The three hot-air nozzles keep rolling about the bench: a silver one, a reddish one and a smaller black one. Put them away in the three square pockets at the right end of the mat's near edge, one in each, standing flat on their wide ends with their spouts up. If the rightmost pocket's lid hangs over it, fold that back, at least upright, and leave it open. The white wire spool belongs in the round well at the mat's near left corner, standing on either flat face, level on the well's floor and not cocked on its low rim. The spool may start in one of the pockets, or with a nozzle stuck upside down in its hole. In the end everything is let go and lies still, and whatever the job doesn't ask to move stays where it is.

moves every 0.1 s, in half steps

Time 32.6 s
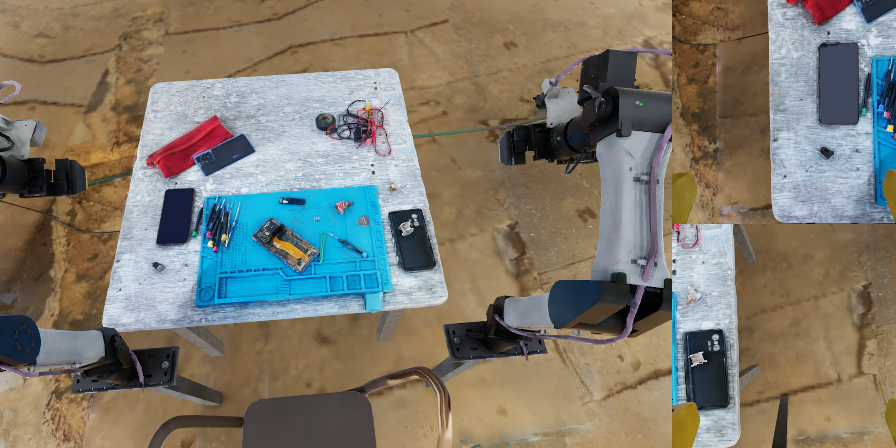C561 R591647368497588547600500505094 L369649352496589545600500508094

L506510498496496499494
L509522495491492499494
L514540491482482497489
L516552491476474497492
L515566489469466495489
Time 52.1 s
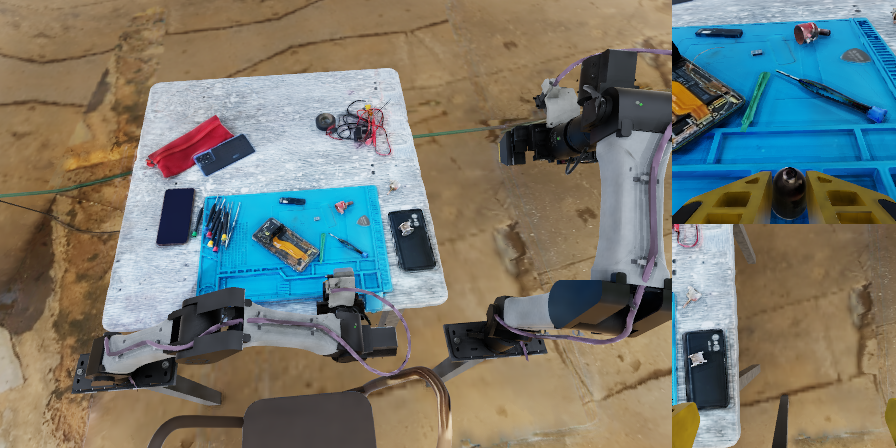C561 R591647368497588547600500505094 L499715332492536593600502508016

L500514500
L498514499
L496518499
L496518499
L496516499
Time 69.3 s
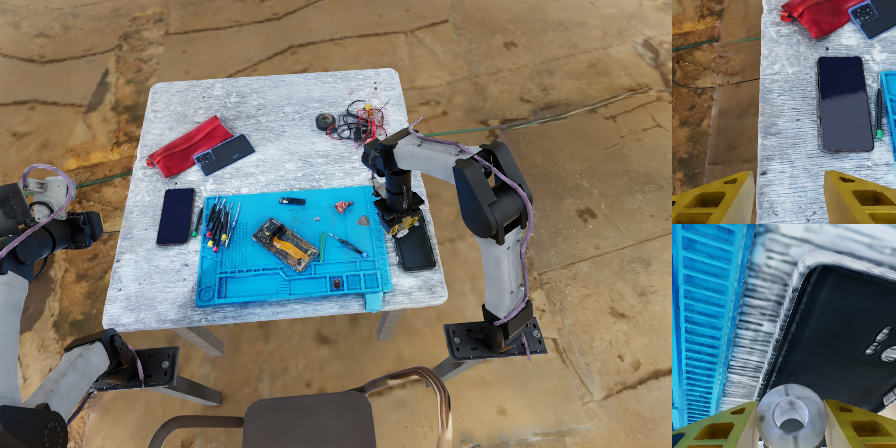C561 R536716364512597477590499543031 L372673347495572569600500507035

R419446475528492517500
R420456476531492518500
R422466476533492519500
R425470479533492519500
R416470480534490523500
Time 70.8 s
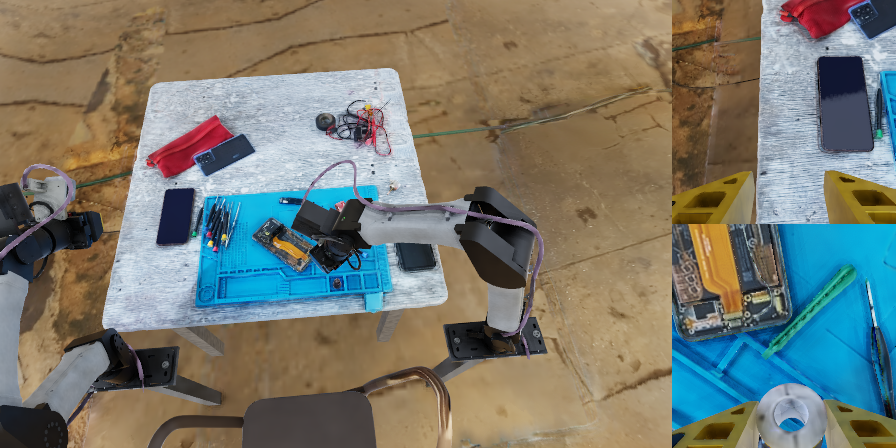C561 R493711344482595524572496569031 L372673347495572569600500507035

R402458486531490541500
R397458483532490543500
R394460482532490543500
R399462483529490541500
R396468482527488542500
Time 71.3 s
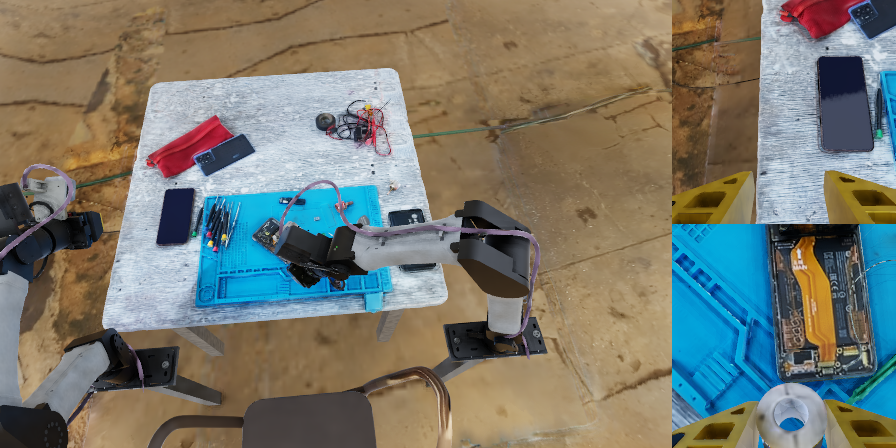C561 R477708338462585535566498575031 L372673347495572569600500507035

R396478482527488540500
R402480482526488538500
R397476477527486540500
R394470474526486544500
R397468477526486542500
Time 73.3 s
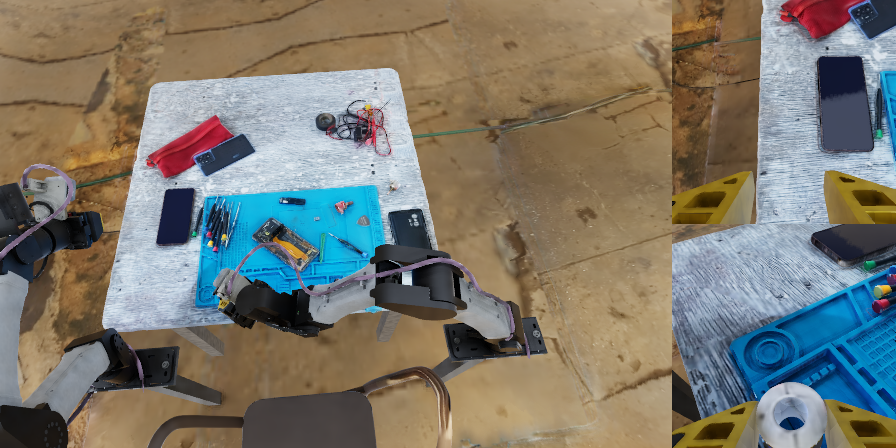C561 R436714323422547541545496589031 L372673347495572569600500507035

R463454488503498524500
R468452491503498522500
R472452492503500522500
R475452493502500520500
R475454493502500520500
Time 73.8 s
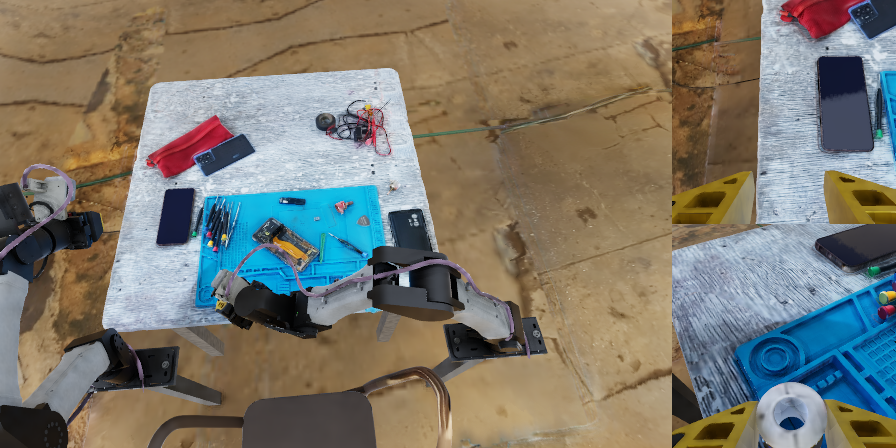C561 R435714322421545541544497590031 L372673347495572569600500507035

R475456493501498518500
R477460494501498516500
R484470496500500513500
R493484498500500508500
R498494499
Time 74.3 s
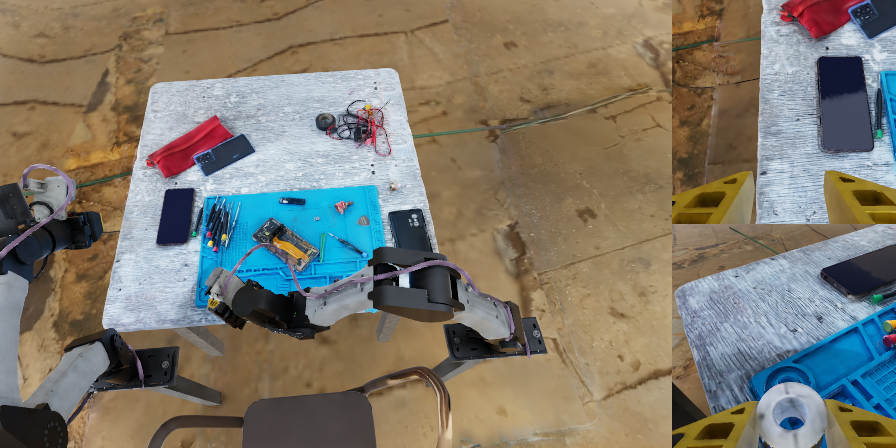C561 R432708321417538541544500590031 L372673347495572569600500507035

hold
R502504499
R502506501
R502506501
R502506501
R502506499
R502506499
R502506499
R502506499
R502504499
R502504499
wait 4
R499508502
R497514503
R494516506499500496500
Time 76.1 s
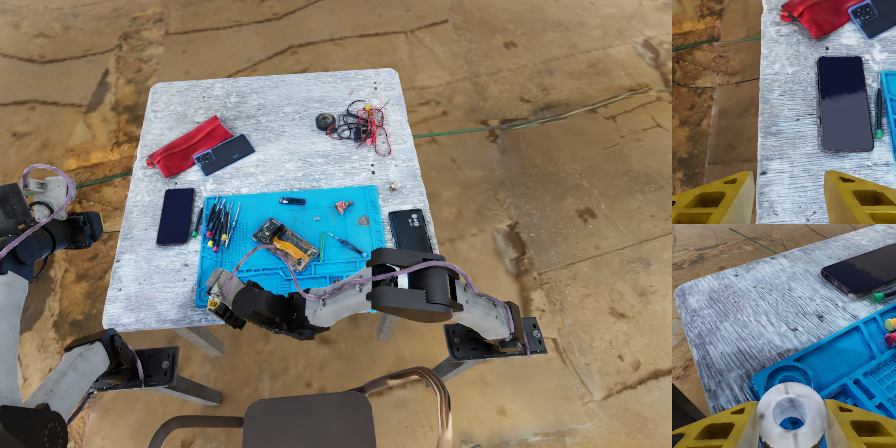C561 R432710321417539541544499590031 L372673347495572569600500507035

R490514507
R486506509
R484500509500500500500
R485502511
R485504513
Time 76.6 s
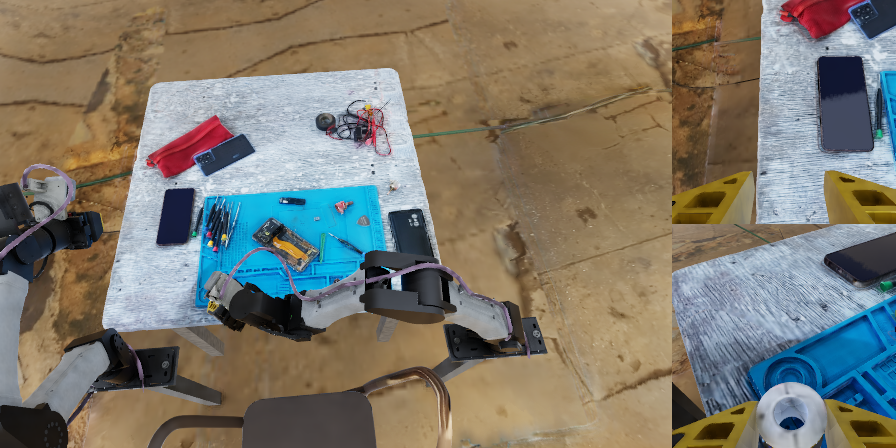C561 R430713321418541541544498590031 L372673347495572569600500507035

R487506512
R487508512500498500500
R485506513
R483504513500498500500
R483502513
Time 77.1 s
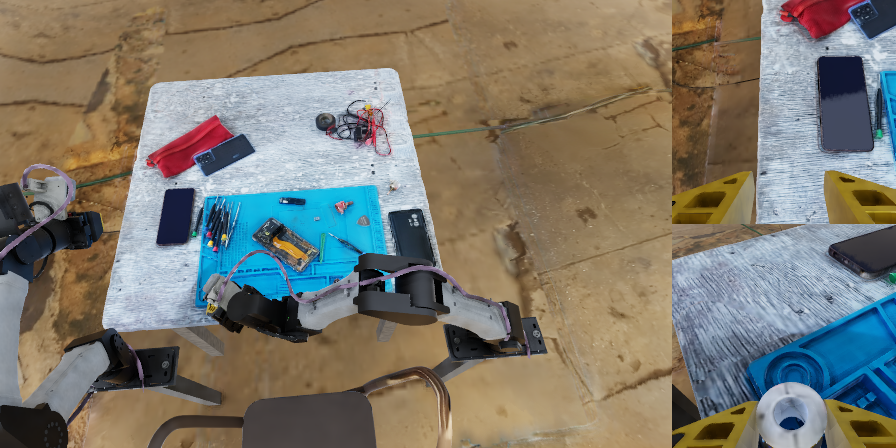C561 R429717321419542541544498590031 L372673347495572569600500507035

R487498512
R486496515
R482494516
R478494517
R479494519499498502500
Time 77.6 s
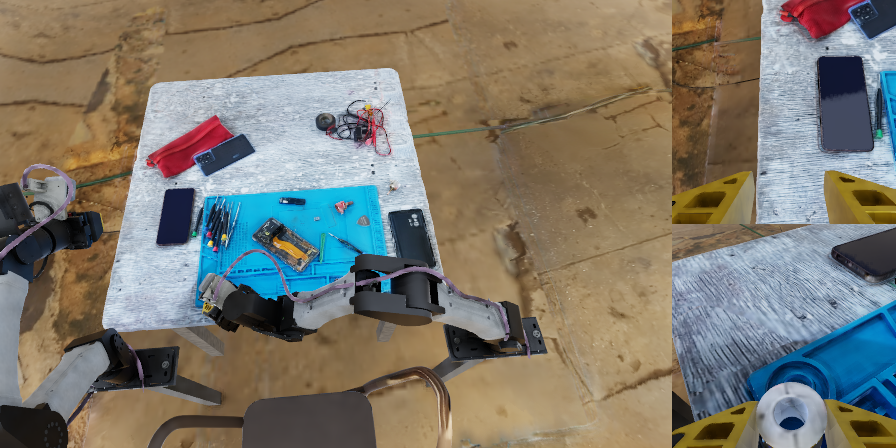C561 R426717322419541541544498590031 L372673347495572569600500507035

R478494517
R482494516499498502500
R481494514499498504500
R479494515
R478494517500498506500
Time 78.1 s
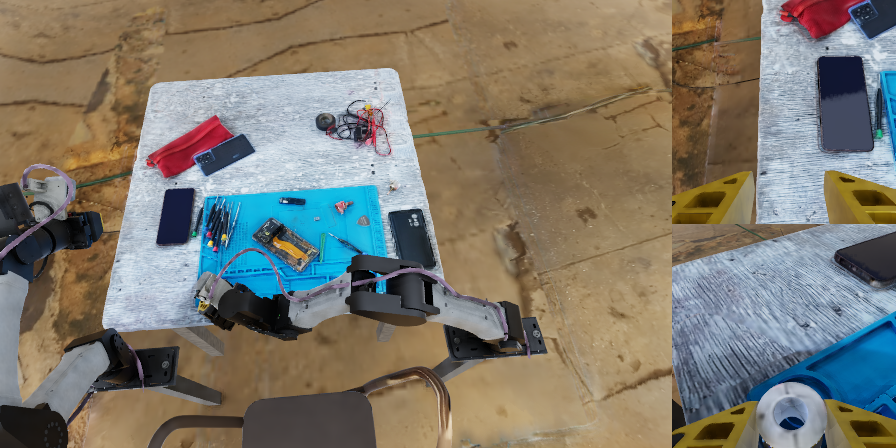C561 R423718323418540541544499590031 L372673347495572569600500507035

R482490516
R486494515
R486496515
R486496515
R488496514
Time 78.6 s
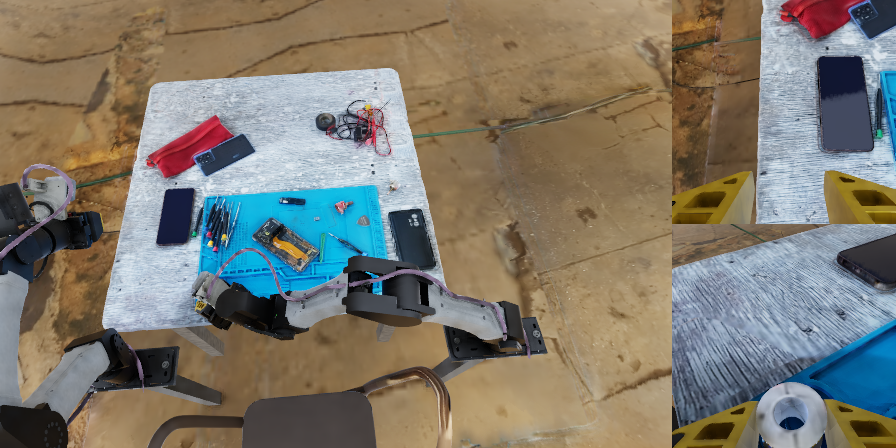C561 R421719324418540541544499590031 L372673347495572569600500507035

R491500513
R493502512
R493504512
R493508512
R495508512
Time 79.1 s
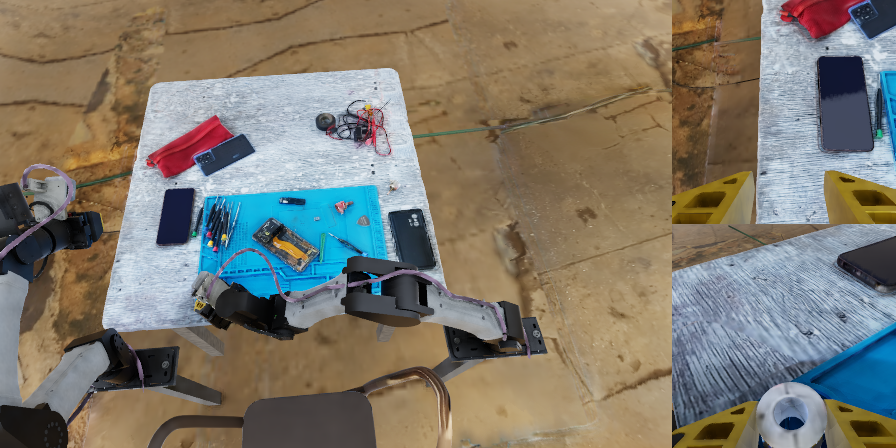C561 R421719324417538541544500590031 L372673347495572569600500507035

R495510512
R497510511
R497510511
R497510511
R497510511
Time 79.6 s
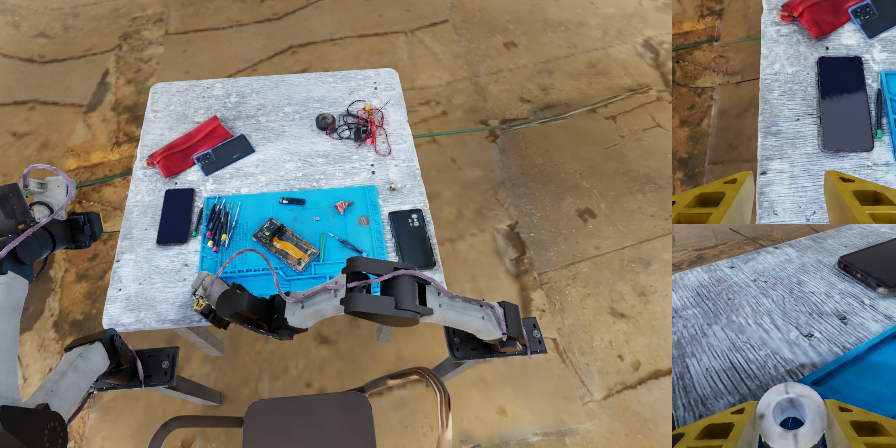C561 R420719324417537541544500590031 L372673347495572569600500507035

R499510511
R501510510
R502510508
R504510505
R505510503
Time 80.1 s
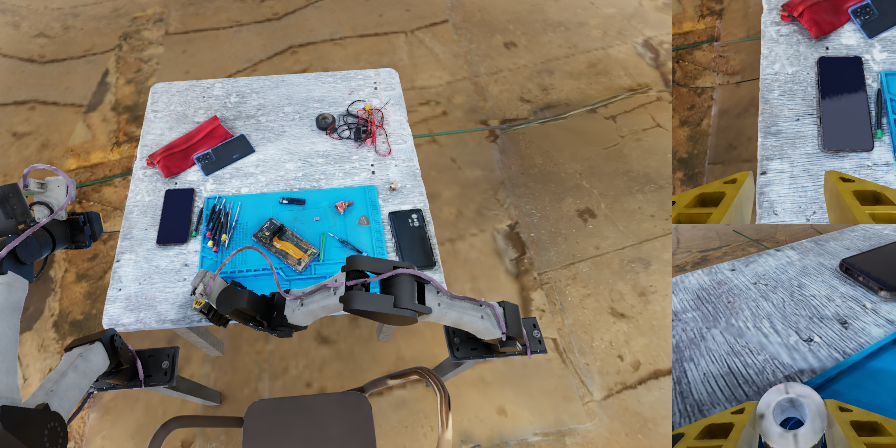C561 R420719325416537539543501590031 L372673347495572569600500507035

R500500500500500500500
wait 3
R500494500
R499488502
R499484502500502500500
R502486506
R505490509501502498500
R510494512
R509496510
R509496510
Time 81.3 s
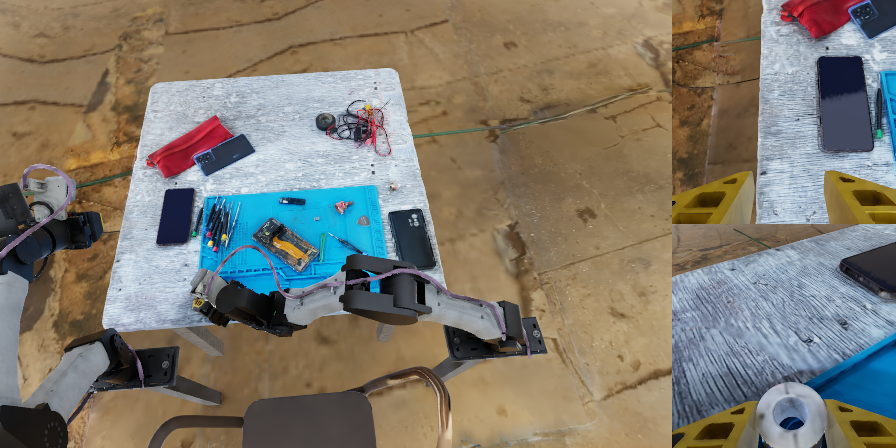C561 R420719325416537539542500591031 L372673347495572569600500507035

R509498510
R509502508
R509504508
R509506508
R509508508
R509510508
R509510508
R509510508
R509510508
R509510508
R509510508
R509510508
R508510506
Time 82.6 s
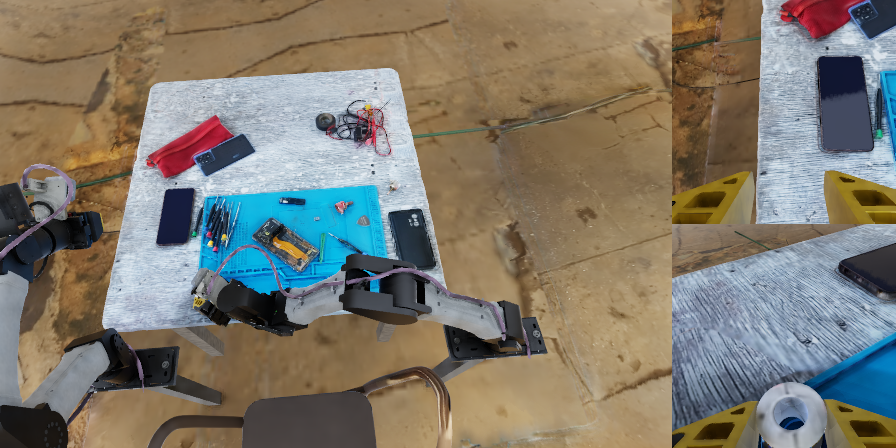C561 R420719326415536539542501591031 L372673347495572569600500507035

R508510506
R508510506
R506510505
R505508503
R502504501
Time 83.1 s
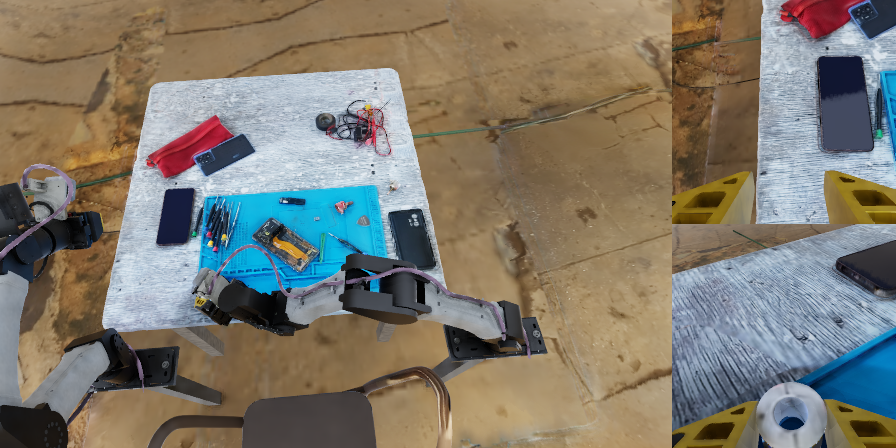C561 R420720326416537539542500591031 L372673347495572569600500507035

R502504501
R502506501499502498519
R502504501499502498519
R502504501499502498512
R503504503
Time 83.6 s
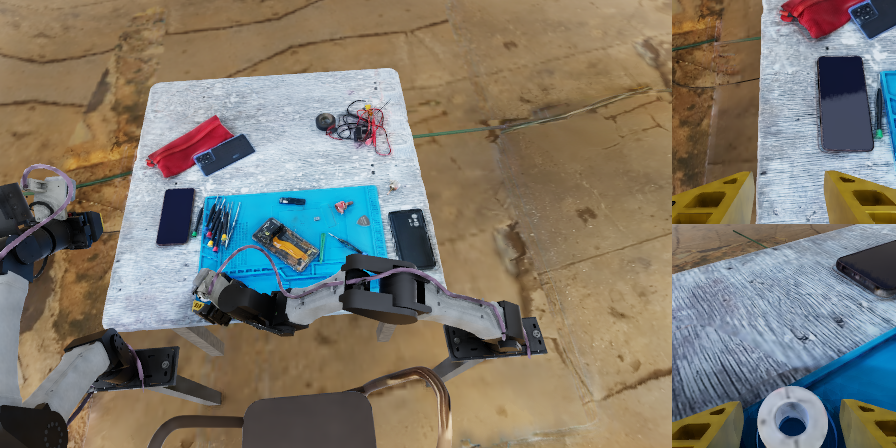C561 R420720326416537539542500591049 L372673347495572569600500507035

R503504503
R503504503
R503504503
R503504503
R503504503
R503504503
R503504503
R503504503
R503504503
R503504503
R503492503
R503480503
R503466503
R503452503
R511438507499498498500
R514424510499492502500
R529402520498484507500
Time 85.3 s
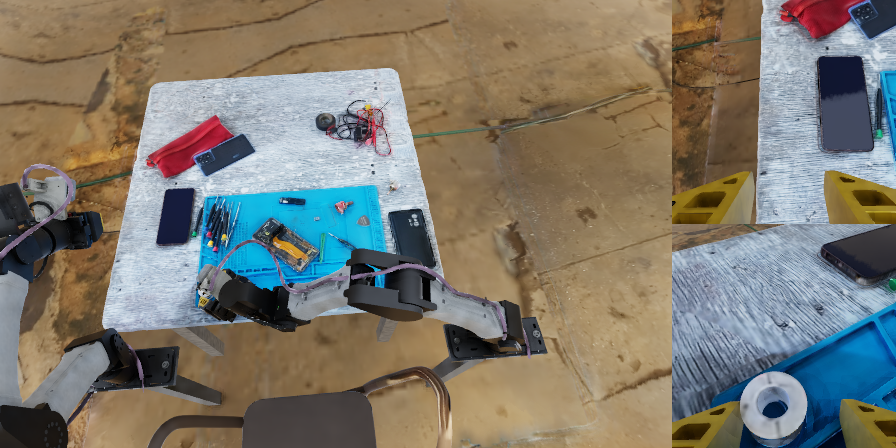C561 R425720329420544541544497590049 L372673347495572569600500507035

R537380526497474511500
R540368529498468515500
R535360527498464521500
R522350510500460527500
R518352497501454531500
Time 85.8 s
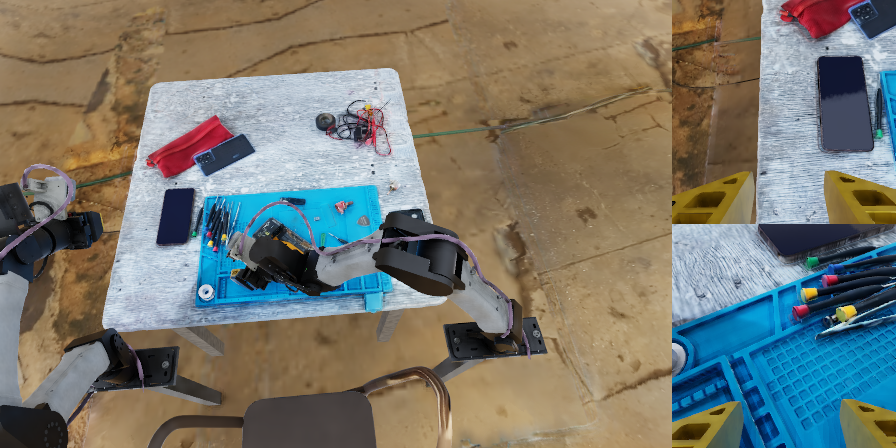C561 R442715344423553535539497592049 L372673347495572569600500507035

R517356493501452531500
R521364494501452531500
R502376485504460532500
R505380488506460532500
R512382490506458532500
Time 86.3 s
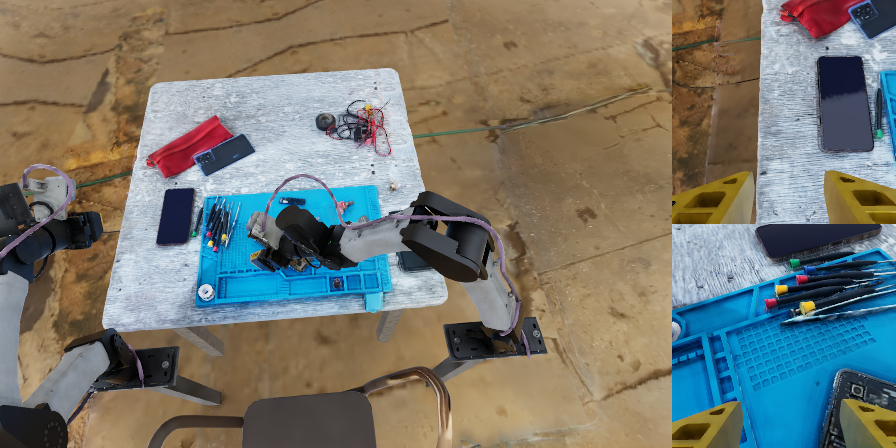C561 R453709350419554522527501596049 L372673347495572569600500507035

R527382498505454530500
R509380495507462531500
R510382497510460533500
R515390493509456531500
R530396495509452529500
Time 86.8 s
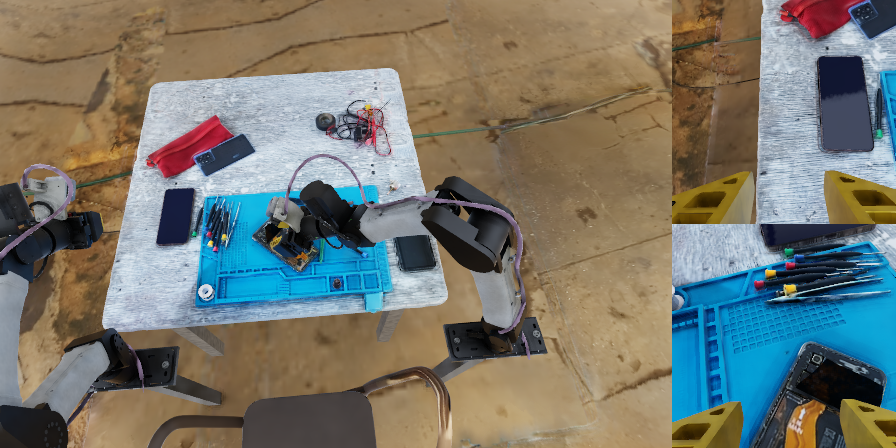C561 R463707357417555511516504599049 L372673347495572569600500507035

R539396511509454529505
R541396512511454528505
R540400507511450528500
R512404486511456528500
R511404488513456529500
